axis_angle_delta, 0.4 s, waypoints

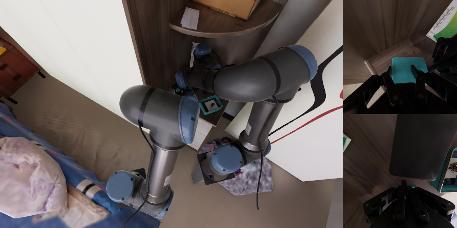R 483 -256 696, -12 4 -99, -98 -16 11, 1. L 467 -153 699, 62 -4 -78, 14 -98 17, 60. Camera -78 36 1648, 41 -10 -91, -24 -97 0

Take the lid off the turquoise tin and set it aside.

right position: 0.0 -0.2 -0.1; rotation: 0.84 0.43 0.32 0.4; gripper: 0.0
left position: 0.0 0.2 0.1; rotation: -0.79 -0.29 -0.54 0.6; gripper: 6.0
